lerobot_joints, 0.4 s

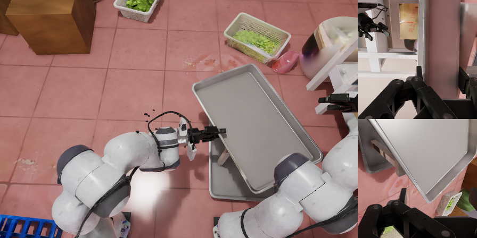R joints -6 10 -50 -87 48 76 -48, 480 -591 488, 34 59 -73, -4 78 62, 88. L joints -48 9 9 -137 -132 114 63, 408 -214 298, 16 -99 0, 0 0 -100, 51. Camera -11 -3 1259, 45 0 -89, 5 -100 3
{"right_j1.pos": -5.8, "right_j2.pos": 10.5, "right_j3.pos": -50.1, "right_j4.pos": -87.4, "right_j5.pos": 47.8, "right_j6.pos": 75.6, "right_j7.pos": -48.4, "right_grip.pos": 100, "left_j1.pos": -47.6, "left_j2.pos": 8.9, "left_j3.pos": 9.4, "left_j4.pos": -136.6, "left_j5.pos": -132.5, "left_j6.pos": 114.2, "left_j7.pos": 63.1, "left_grip.pos": 57}

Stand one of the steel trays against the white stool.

{"right_j1.pos": -5.8, "right_j2.pos": 10.5, "right_j3.pos": -50.1, "right_j4.pos": -87.4, "right_j5.pos": 47.8, "right_j6.pos": 75.6, "right_j7.pos": -48.4, "right_grip.pos": 100, "left_j1.pos": -47.5, "left_j2.pos": 1.6, "left_j3.pos": 8.3, "left_j4.pos": -136.2, "left_j5.pos": -129.9, "left_j6.pos": 121.1, "left_j7.pos": 57.5, "left_grip.pos": 12}
